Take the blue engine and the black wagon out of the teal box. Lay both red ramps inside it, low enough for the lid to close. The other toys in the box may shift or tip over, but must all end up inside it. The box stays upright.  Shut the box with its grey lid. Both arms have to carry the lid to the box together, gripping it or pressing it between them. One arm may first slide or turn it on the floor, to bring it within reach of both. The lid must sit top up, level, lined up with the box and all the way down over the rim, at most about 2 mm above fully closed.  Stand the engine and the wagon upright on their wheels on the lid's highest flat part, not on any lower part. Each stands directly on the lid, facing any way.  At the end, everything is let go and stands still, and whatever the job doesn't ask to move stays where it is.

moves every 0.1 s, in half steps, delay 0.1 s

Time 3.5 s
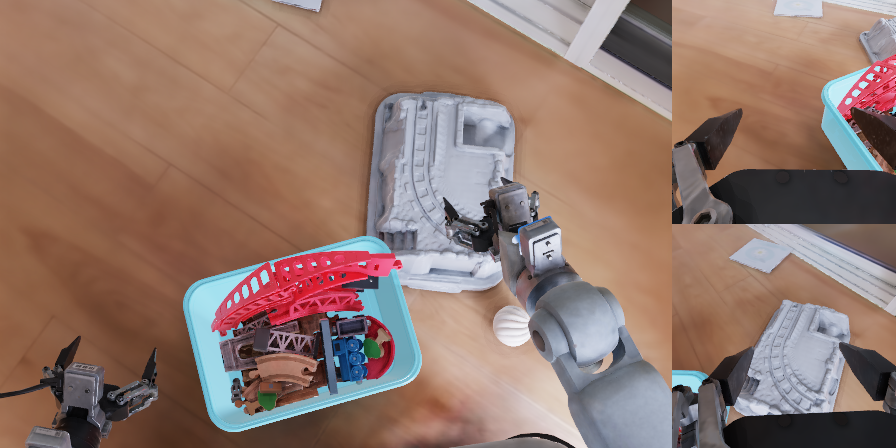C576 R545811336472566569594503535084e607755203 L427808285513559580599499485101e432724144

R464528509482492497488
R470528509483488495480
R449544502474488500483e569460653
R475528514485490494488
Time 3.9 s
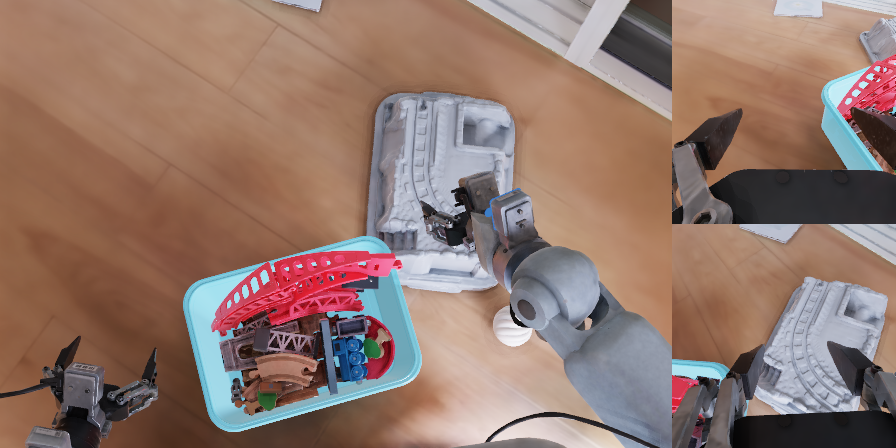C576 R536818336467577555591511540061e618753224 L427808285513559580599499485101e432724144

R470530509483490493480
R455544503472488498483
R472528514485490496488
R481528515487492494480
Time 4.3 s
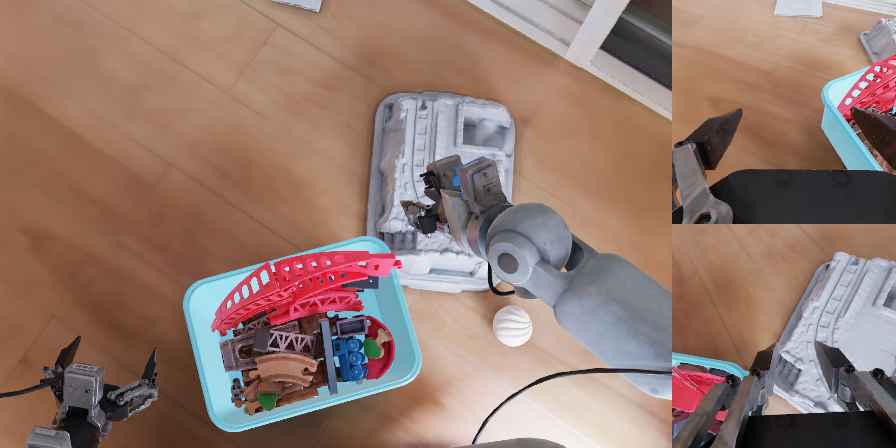C576 R527825337464584540588516545038e623746249 L427808285513559580599499485101e432724144

R467536501478492497483e489464597
R472530514483492495488
R490518515492496497500
R489516504492496499486
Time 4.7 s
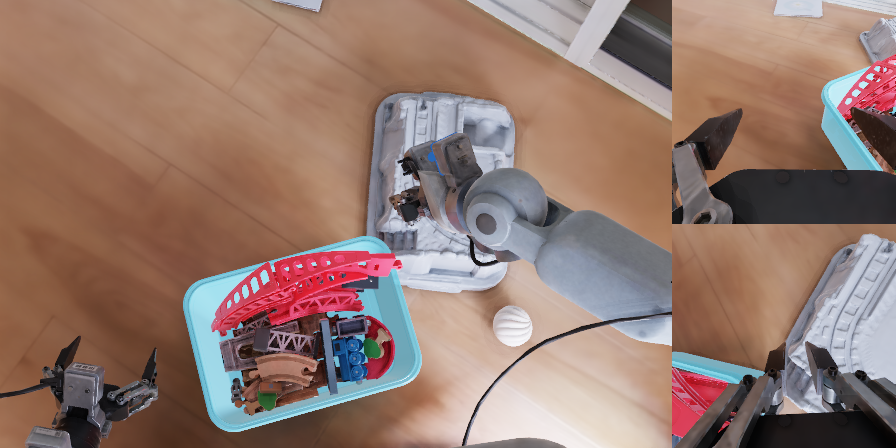C576 R521830338464589528586520547021e620741266 L427808285513559580599499485101e432724144

R486518502490496498487e486476550
R483516507492496499492e484476552
R489514508492496497500
R491512503492496497500
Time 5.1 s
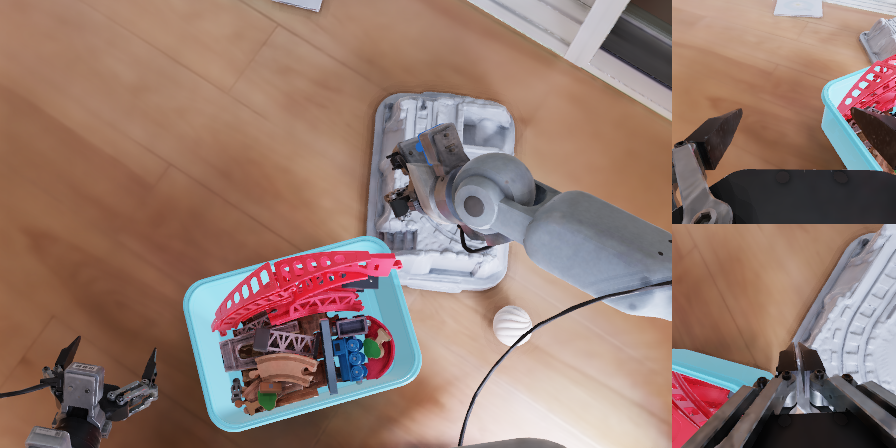C576 R518833338464591521585523548005e617737274 L427808285513559580599499485101e432724144

R491508505494498499500
R491510503494498499500
R491512503494498499500e488476535
R493508503e492472535
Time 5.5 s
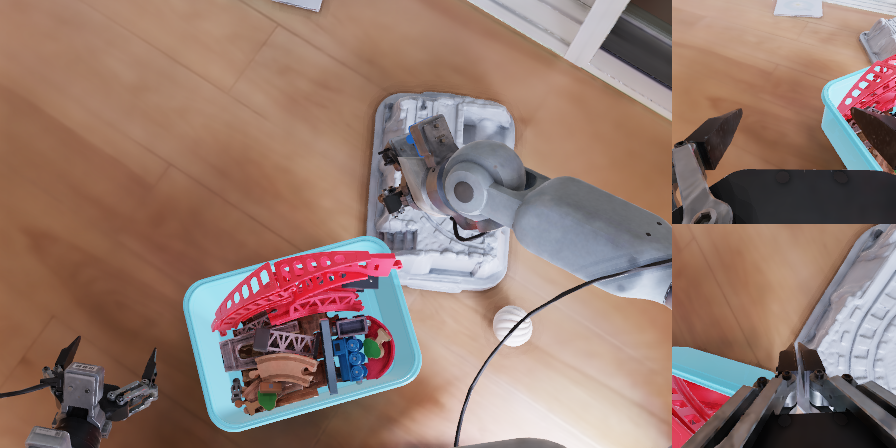C576 R515835338464592516584525548005e615735279 L427808285513559580599499485101e432724144

R501504506
hold
hold
hold
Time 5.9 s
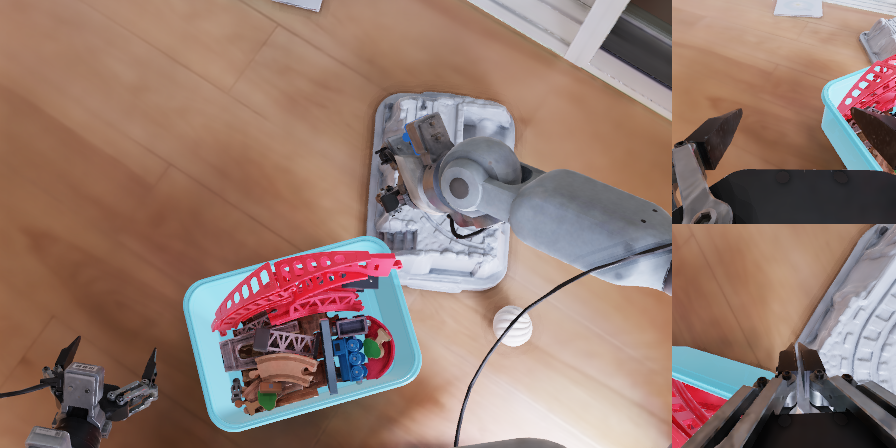C576 R515836339464592515584525549005e613732283 L427808285513559580599499485101e432724144

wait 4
R498524500494498497500
R494546497491496494500
R498560500489496492500
R504562501489498492500e454490537
R532540503493500493500e487476530
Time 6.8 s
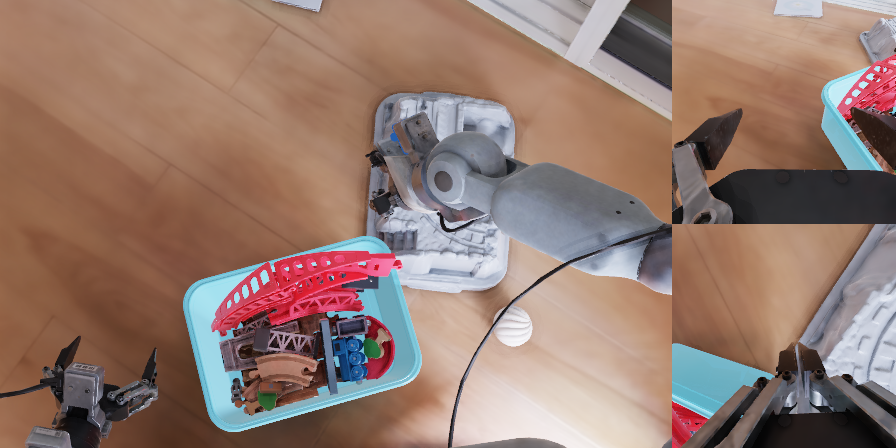C576 R513845338466594508583526549005e608733286 L427808285513559580599499485101e432724144

R560520503
R575508500
R578506492
R577504490e544456501
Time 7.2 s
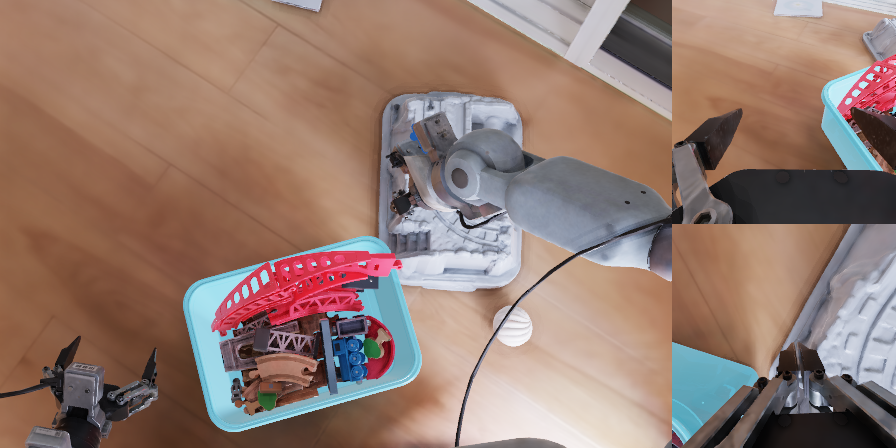C576 R523848338468595506584525548004e610729288 L427808285513559580599499485101e432724144

R577504490e540452506
R580502492
R580502492
R578504490
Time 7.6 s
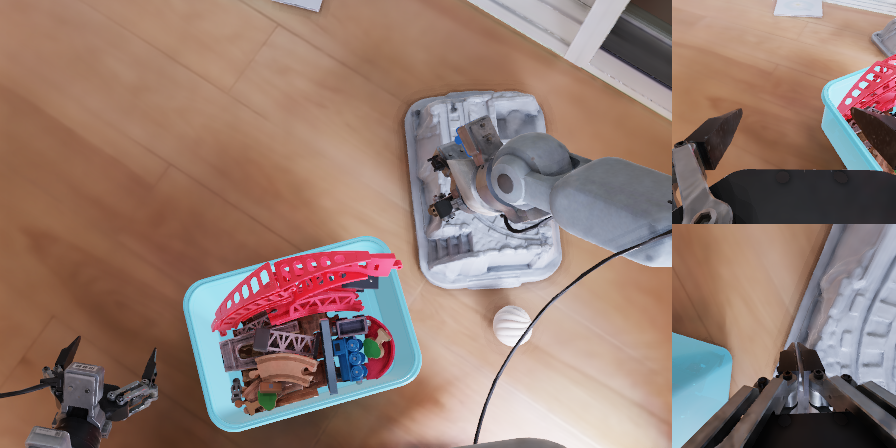C576 R538848337468595506584525548004e618721287 L427808285513559580599499485101e432724144

R578502492e533462495
R562490494e528456502
R547476495
R516456502
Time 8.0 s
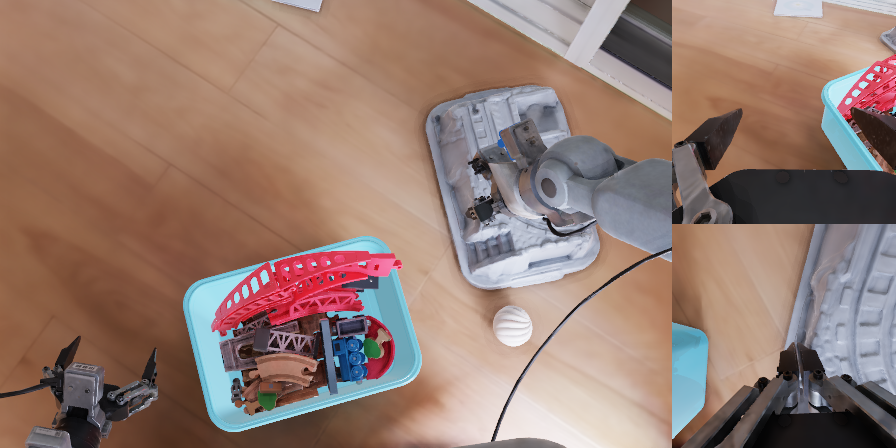C576 R551847336469595506584525548004e625715286 L427808285513559580599499485101e432724144

R502444511504498501500
R511458536514500502500
R533480550520502501500e514470500
R546492554520502499500e512474500
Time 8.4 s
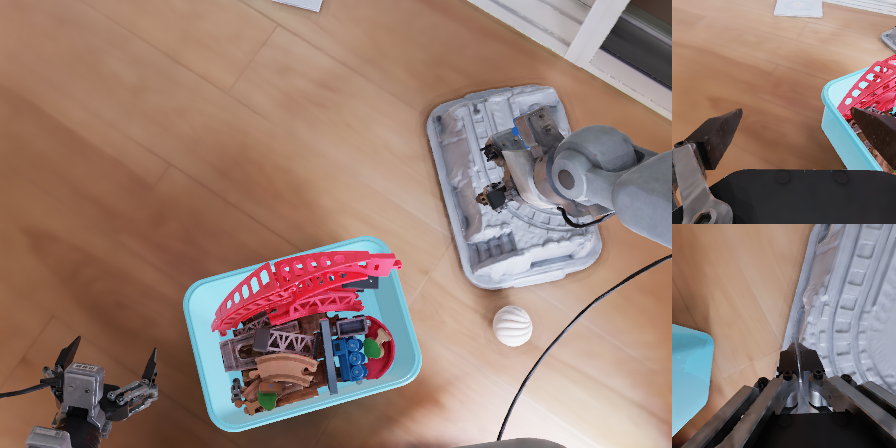C576 R554839341468594512584522550004e629710284 L427808285513559580599499485101e432724144

R550494554518502499500
R549496558520504501500
R552498557520504499500
R537502534512502498500
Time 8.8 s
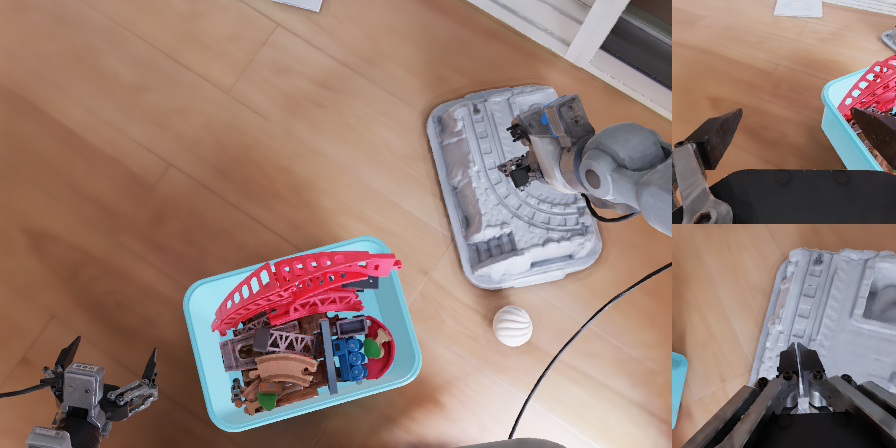C576 R563837353468591527585515551004e631707283 L427808285513559580599499485101e432724144

R535502536514502500500
R541500549518502501500
R555502551518504499500
R540500539514502498500
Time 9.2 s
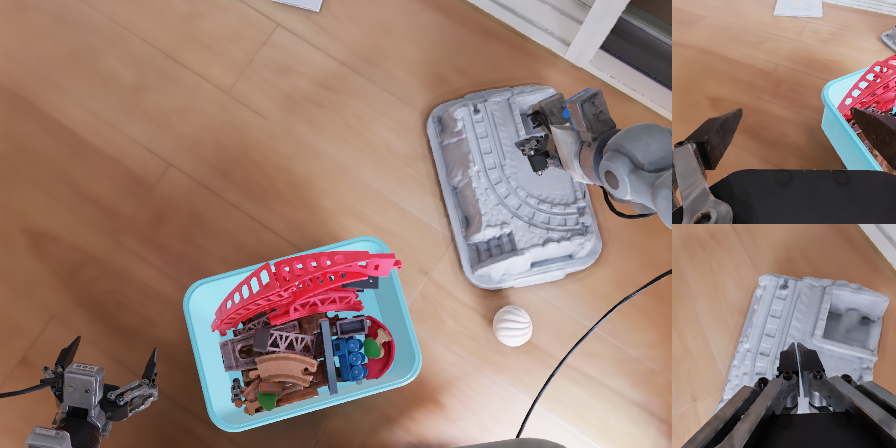C576 R570837363467586538585509552004e632707282 L427808285513559580599499485101e432724144

R534502530510502500500
R528500529510502500500
R528502527510502500500
R519502521508502499500
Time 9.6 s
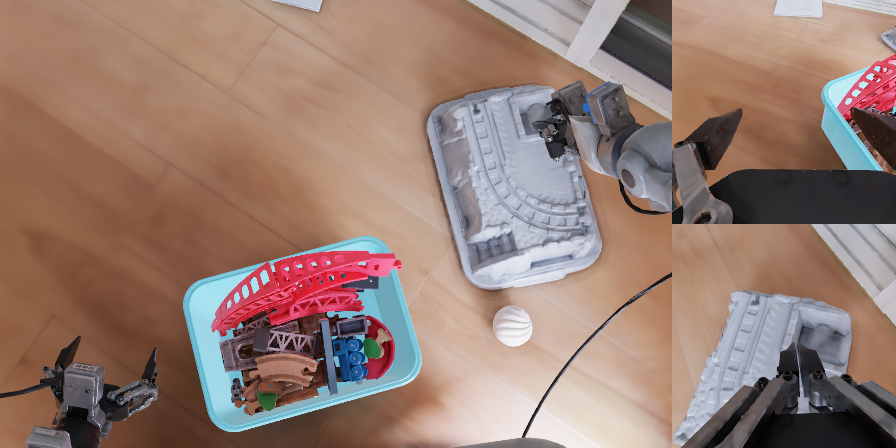C576 R576836370468583546586505551004e633708281 L427808285513559580599499485101e432724144

R518502517506502499500
R512500514
R512502512504500501500
R510502512504500499500e501512492
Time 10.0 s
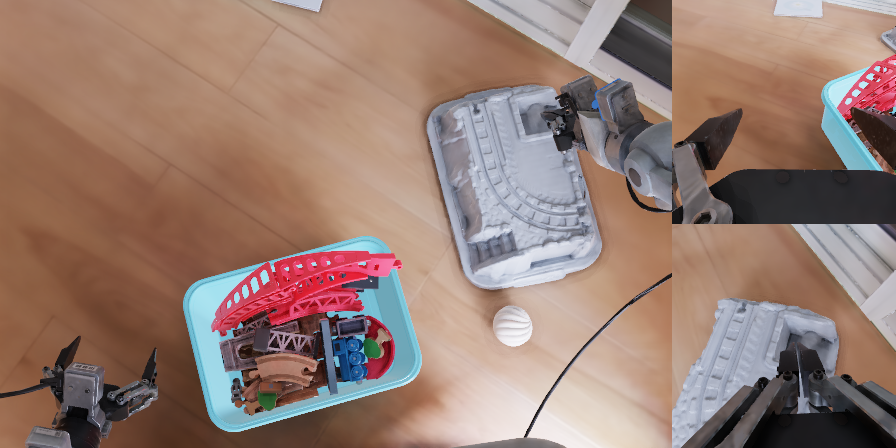C576 R579836374468581550586502551004e632709281 L427808285513559580599499485101e432724144

R511504508504500499500
R511502510
R509502506502500500500
R504500503
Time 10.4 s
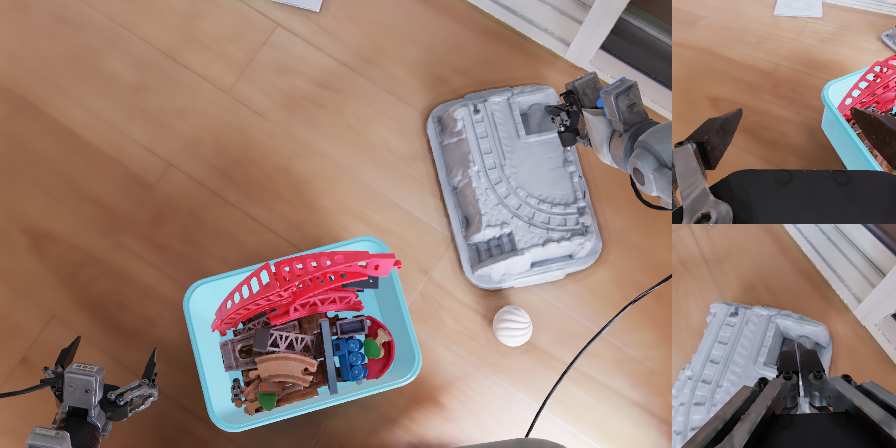C576 R581836376468579552586501551004e632710280 L427808285513559580599499485101e432724144

hold
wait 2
R493528503491500494500
R487554508482502487500
R483558516487502492500
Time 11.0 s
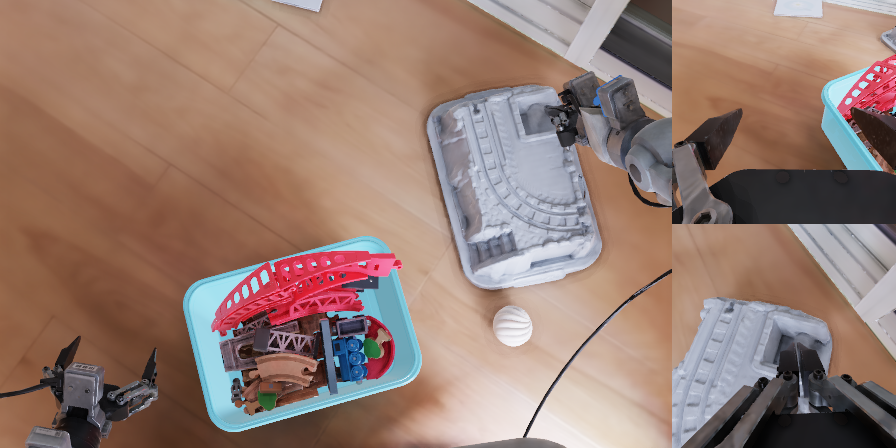C576 R580840376471582548586501551004e630712282 L427808285513559580599499485101e432724144

R497550520
R498546514500500498500
R480536511500498498500
R453518515500494500500 L530504503497514506492
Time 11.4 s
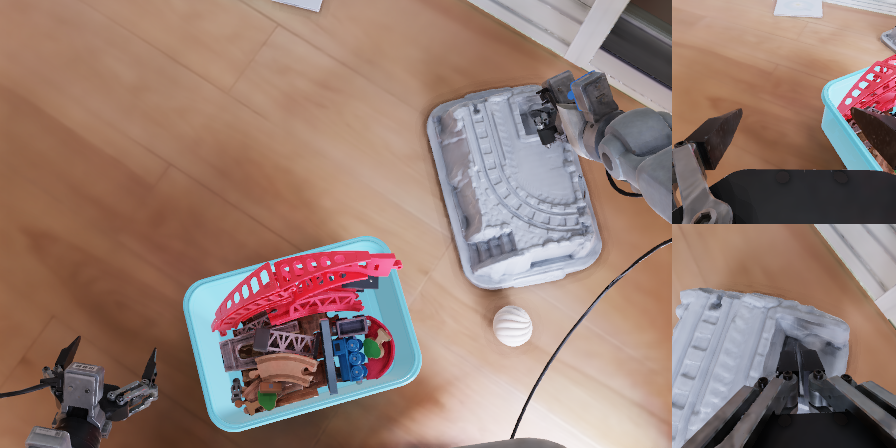C576 R576850379472585546586501551004e620719287 L427808285513559580599499485101e431723144

R443506517502492500500 L560506503496528510492
R462500512502494500500 L550500506499520506494
R456498511502494500500e481514503 L550502506497520506491
R447498516502492500500e473518506 L564506506496528510492
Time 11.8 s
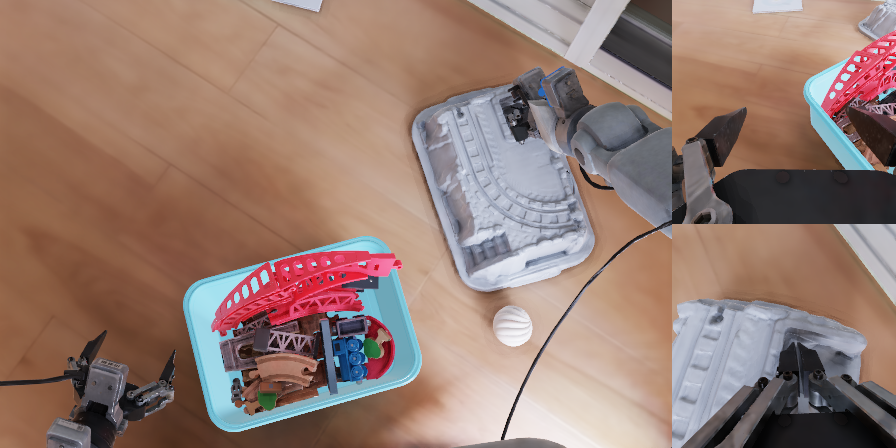C576 R567851381470584545583500555004e614722290 L436809285520562576596503472094e427723146

R452500511502494502500 L549498510499520506494
R454500511502494502500 L550500506497520506490
R451502515502494500500 L564504506496530512492
R456500511 L549498508499522506494
